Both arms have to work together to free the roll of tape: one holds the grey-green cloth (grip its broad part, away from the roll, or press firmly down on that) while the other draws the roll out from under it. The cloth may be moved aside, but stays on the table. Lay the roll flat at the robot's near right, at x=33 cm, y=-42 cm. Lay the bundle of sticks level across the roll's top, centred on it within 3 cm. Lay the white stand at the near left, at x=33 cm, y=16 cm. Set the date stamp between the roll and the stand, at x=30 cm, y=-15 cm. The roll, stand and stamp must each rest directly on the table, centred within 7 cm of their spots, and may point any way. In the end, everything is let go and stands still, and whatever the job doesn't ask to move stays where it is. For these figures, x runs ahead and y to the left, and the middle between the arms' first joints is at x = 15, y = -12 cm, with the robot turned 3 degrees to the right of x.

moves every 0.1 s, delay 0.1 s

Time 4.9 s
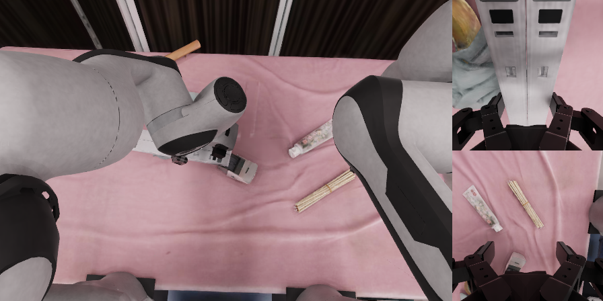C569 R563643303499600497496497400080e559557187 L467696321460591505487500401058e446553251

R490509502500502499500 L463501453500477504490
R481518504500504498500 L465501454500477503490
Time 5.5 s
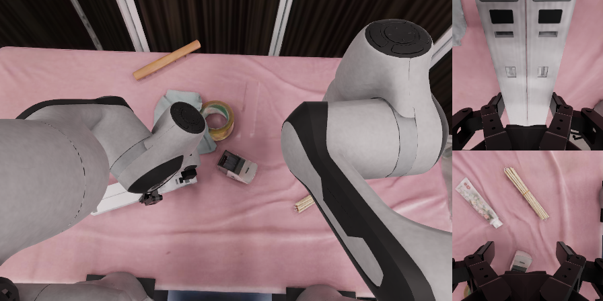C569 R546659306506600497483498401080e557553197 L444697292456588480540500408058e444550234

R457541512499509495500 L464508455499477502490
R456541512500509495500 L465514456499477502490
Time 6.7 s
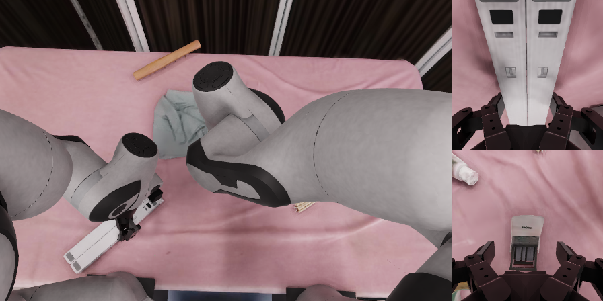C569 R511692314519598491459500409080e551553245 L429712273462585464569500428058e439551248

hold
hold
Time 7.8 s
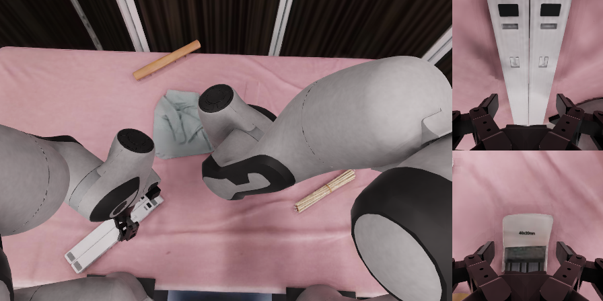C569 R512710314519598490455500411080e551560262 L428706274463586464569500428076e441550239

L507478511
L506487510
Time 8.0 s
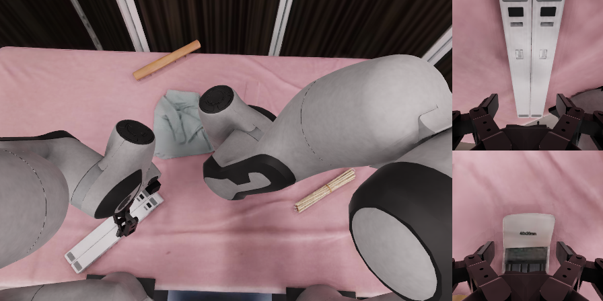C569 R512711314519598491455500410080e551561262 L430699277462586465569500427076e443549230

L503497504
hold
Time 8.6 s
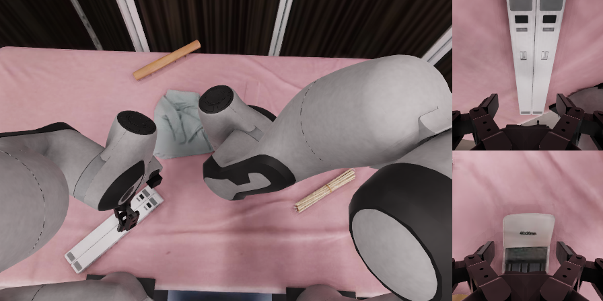C569 R512711314519598491455500411076e551561262 L431698278463586464569500428073e443549229

R500500500500500500460 L500500500500500500460
R500500500500500500460 L500500500500500500460
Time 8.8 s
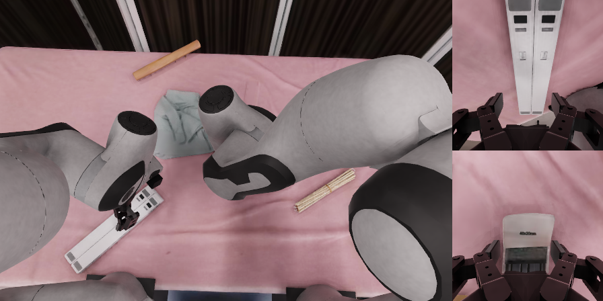C569 R512711314519598491455500411056e551561262 L431698278463586464569500427055e443549229

R500500500500500500460 L500500500500500500460
R500500500500500500460 L500500500500500500460
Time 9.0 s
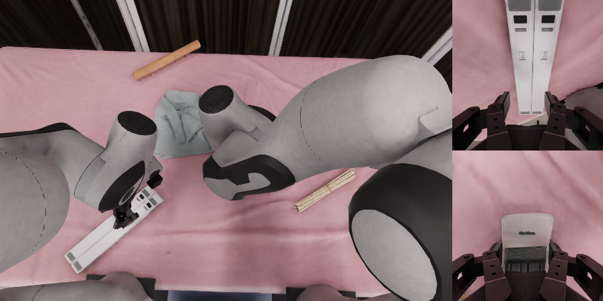C569 R512711314519598491455500411051e551561262 L431698278463586464569500427038e443549229

R500485500500500500460 L505500514503504498463
R500471500500500500460 L511500527505508495472
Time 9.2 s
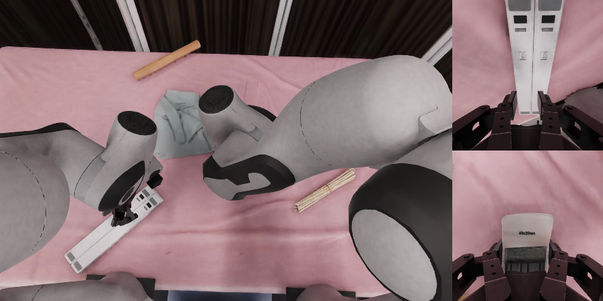C569 R512710314519598491455500411051e551560261 L431698279463586465568500427024e443549229

R499456483 L518500545508513491481
R497454465 L521501552508516488490
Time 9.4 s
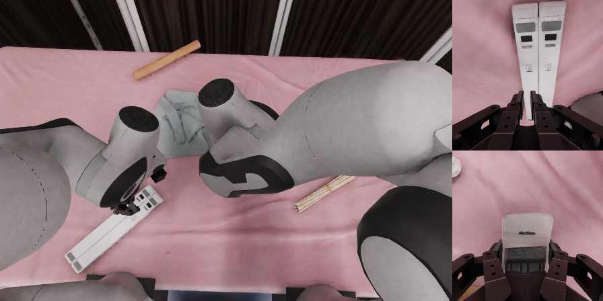C569 R512701313519598491455500411051e550556251 L435698288466590474560500420002e442549230

R495474444 L522501558508518486500
R494492437 L522501557507518486500
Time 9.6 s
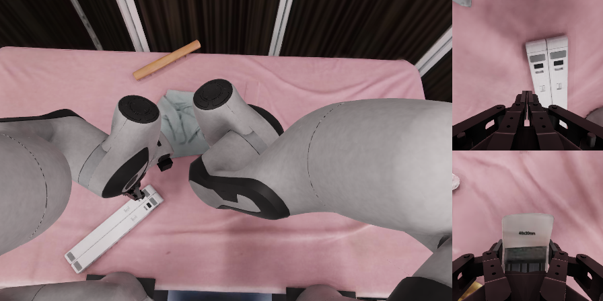C569 R511693302519598491455501411051e549552238 L440698301473595485548500412001e442550235

R494505432 L523501558506517486500
R493502435 L524502558505517485499
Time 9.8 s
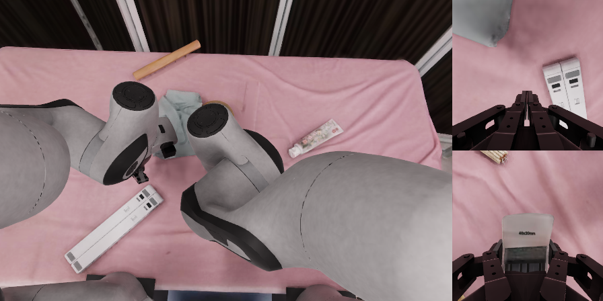C569 R510694291519598490455500411051e548551229 L444698310479597491539500408001e441550239

R493504438 L524501559504517484499
R493512438 L524501558504518484499
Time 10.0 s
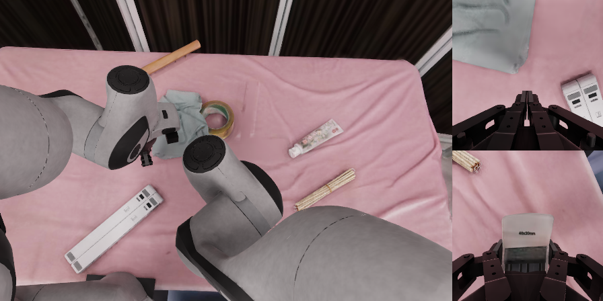C569 R507695275519598491455500410051e549550217 L450698326492600498524500403001e440552248

R496528459 L523500553502517485499
R498537480 L522501550501515485499
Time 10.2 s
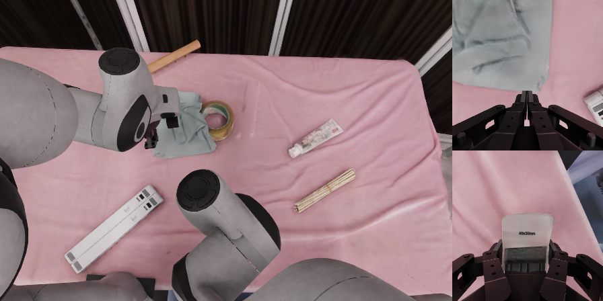C569 R507698266519598491455500410051e549550215 L454698334500600500514501401001e439553254

R499531496 L515500537500511489499
R499520501 L509500524500507493499
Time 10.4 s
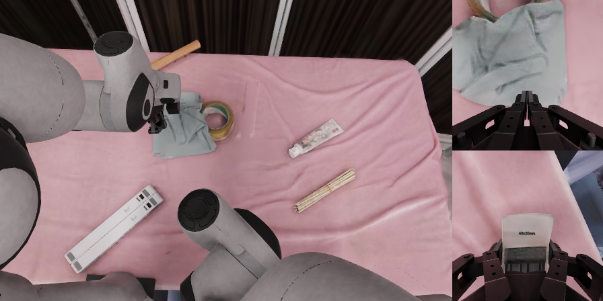C569 R507706262519598490455500411051e546551221 L458698344510600501503500400001e439556260

R499506504 L504500508500503498499
R499505500 L502500502
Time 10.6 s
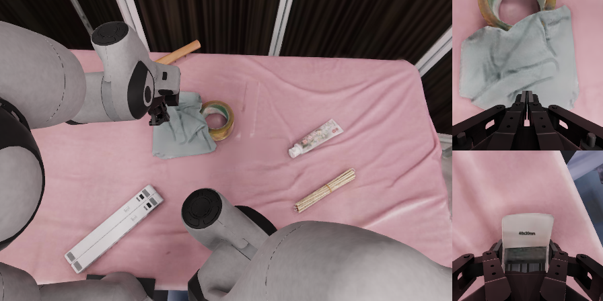C569 R507709263519598491455500411051e545551230 L460698348514599500499500400001e438557264

R500505499
R500504501
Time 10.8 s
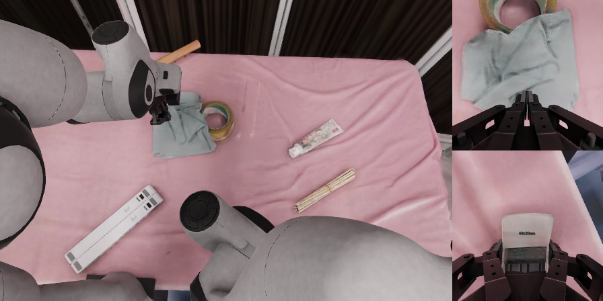C569 R506710262519598491455500411051e544551231 L460698348514599500499500400001e438557264

R500502501
hold
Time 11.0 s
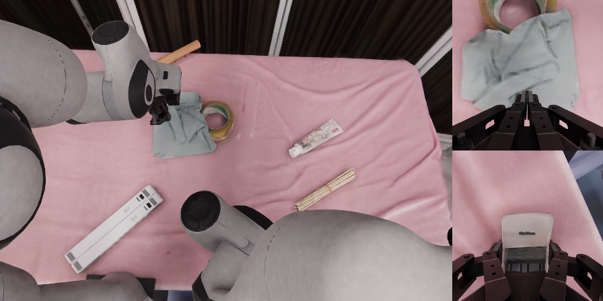C569 R507711263519598491455500411051e544552232 L460698348514599500499500400001e438557264

hold
hold
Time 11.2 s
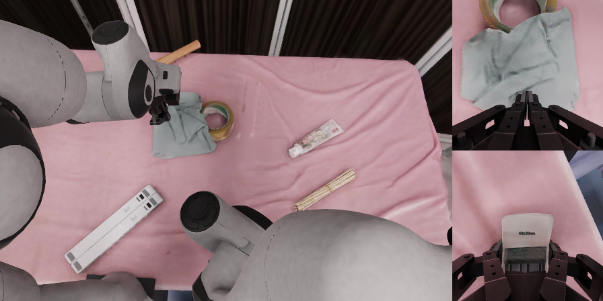C569 R507711263519598491455500411051e544552232 L460698348513599500499500400001e438557264

hold
R500501500500500500519
R500501500500500500519
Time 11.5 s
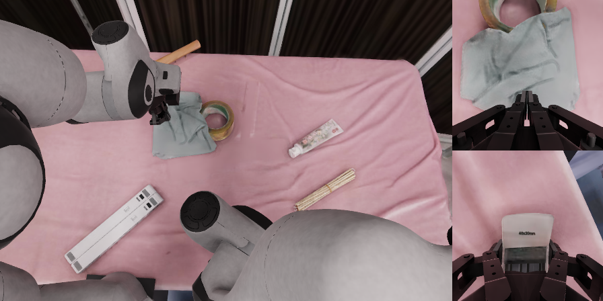C569 R507711263519598491455500411051e544552232 L460698348513599500499500400001e438557264

R500501500500500500519
R500500501500501500511
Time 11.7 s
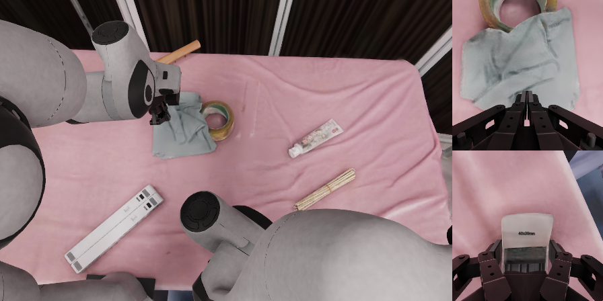C569 R507711263519598491455500411063e544552232 L460698348513599500499500400001e438557264

R500486500
R499472500
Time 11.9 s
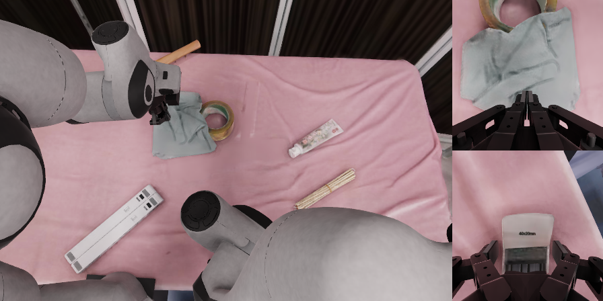C569 R507710263518598490454500411070e545551230 L460698348513599500499500400001e438557264

R499454509501499501500
R500448516501499502500
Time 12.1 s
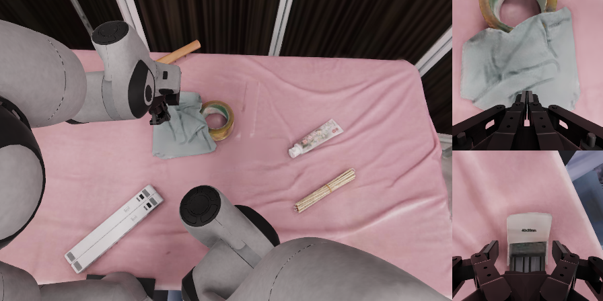C569 R506701264518598492455501411070e548551215 L460698348513599500499500400001e438557264

R502465539501500506500 L500510500
R501483555502500508500 L500520500
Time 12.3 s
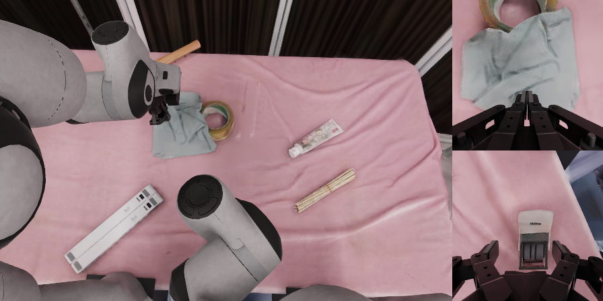C569 R506693269516598493455501411070e551551207 L460698348513599500499500400001e438557265

R502499563503499509500 L500526500
R500498563503499509500 L500522501
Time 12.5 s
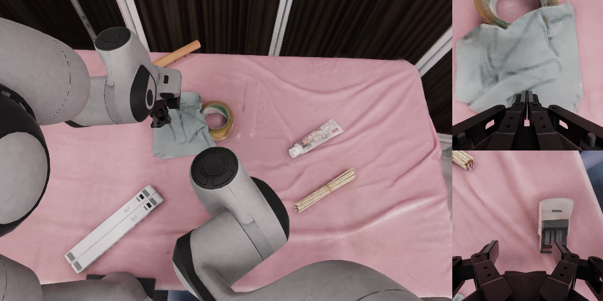C569 R507691285508600496455500411070e550550213 L460705347513599500499500400001e437560269

R497496561504499508500 L501515502
R497496561504499508500 L501512501
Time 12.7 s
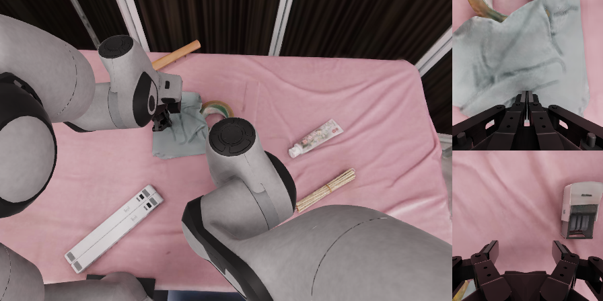C569 R507690295503600498455500411070e550550221 L460708348513599500499500400001e437561271

R495499563504499508500 L501509501
R495500562504499508500 L500506501
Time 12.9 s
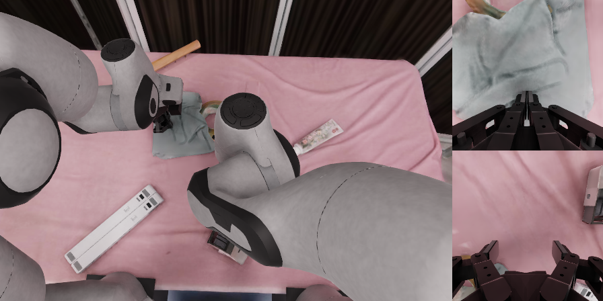C569 R506689312495600502456500410070e550551233 L460711348513599500499500400001e437562273

R492500561504499508500 L500504501
R492499562504499509500 L500505500
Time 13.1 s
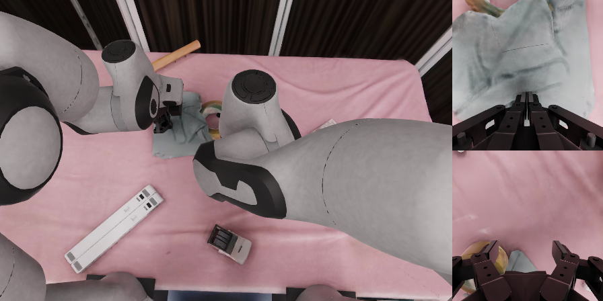C569 R505689324490599506456501410070e551553243 L460711348513599500499500400001e437563274

R492500562503499509500 L500504500
R491501562503499509500 L500504500
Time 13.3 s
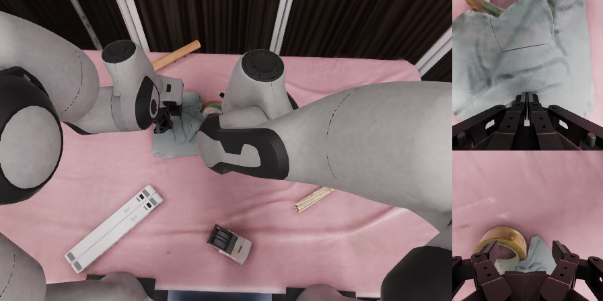C569 R504689335485599508456501410070e552555250 L460711348513599500499500400001e437563274

R489501557503499508500 L500504500
R489500553503499507500 L500504500
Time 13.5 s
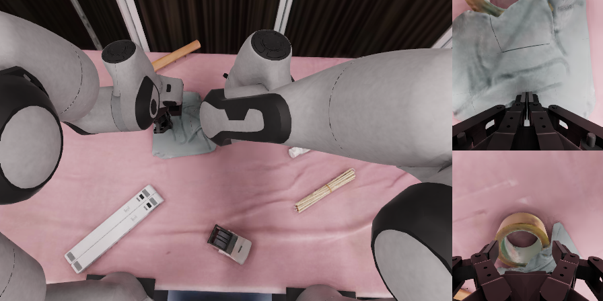C569 R502690347479597510457500410070e554558259 L460711348513599500499500400001e437563274

R492500536502500505500 L500504500
R495500523501500504500 L500504500
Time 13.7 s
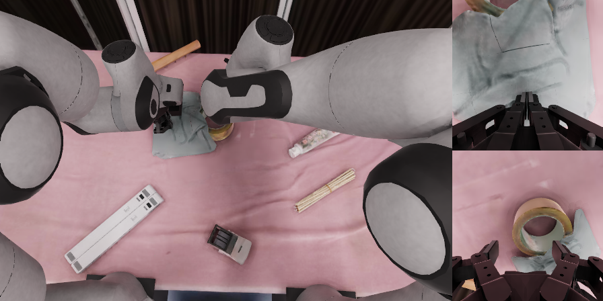C569 R500690358474596512457500410070e555562265 L460711348513599500499500400001e437563274

R497499507 L500504500
R497498502 L500504500
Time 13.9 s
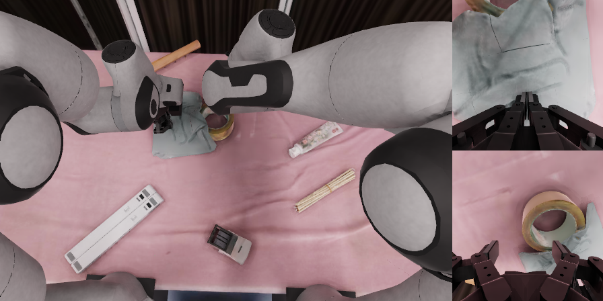C569 R500690362472595513457500410070e556564268 L460711348513599500499500400001e437563274

R498499499 L500504500
R499499499 L500504500
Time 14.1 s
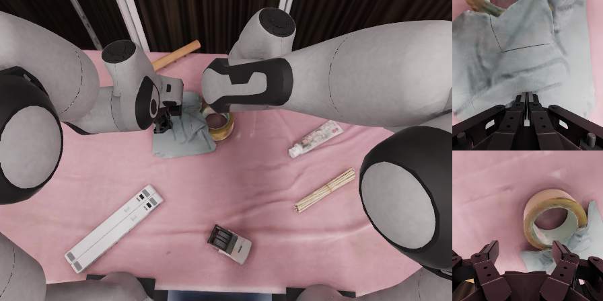C569 R500690362472595513457500410070e556564268 L460711348513599500499500400001e437563274

L500504500
L500504500
L500504500
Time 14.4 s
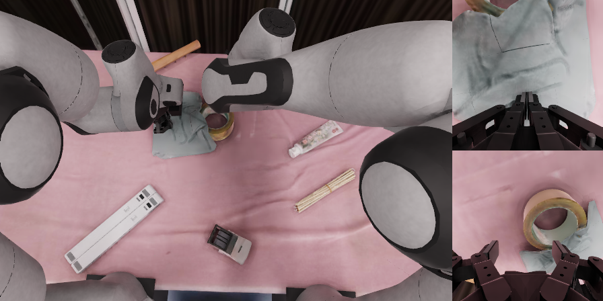C569 R500690362472595513457500410070e556564268 L460711348513599500499500400001e437563274

L500504500
L500504500
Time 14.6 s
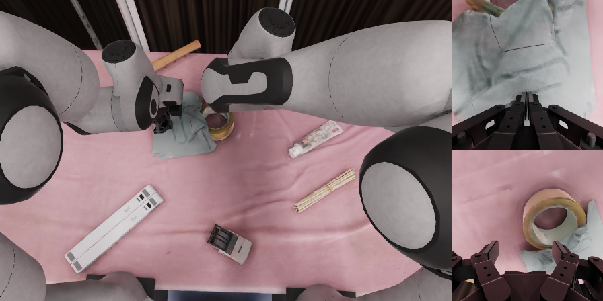C569 R499690362472595513457500410070e556564268 L460711348513599500499500400001e437563274

L500504500
L500504500
L500504500
R499512499500500500476 L500505500
R498525498500500500476 L500505500
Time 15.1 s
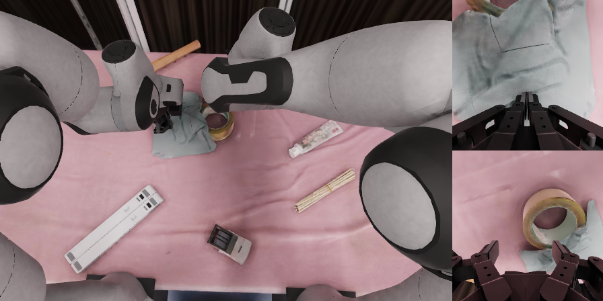C569 R499690361472595513457499410068e556564269 L460711348513599500499500400001e437563274

R498536499501500500480 L500506500
R499538501501500500490 L500506500
